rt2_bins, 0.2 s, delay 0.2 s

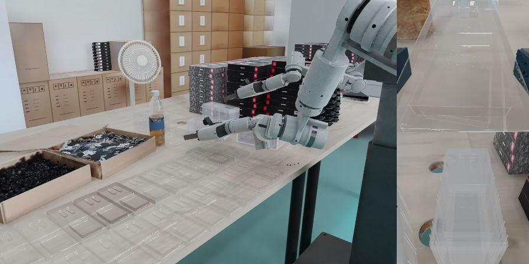R 688 -106 165, 92 -7 -39, -8 -100 0, 94. L 697 158 49, 94 7 -34, 7 -100 0, 71. Camera -178 1105 478, 63 -71 -31, -75 -67 0

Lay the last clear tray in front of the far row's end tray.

0 128 128 128 128 128 128 1 121 128 135 128 125 126 75
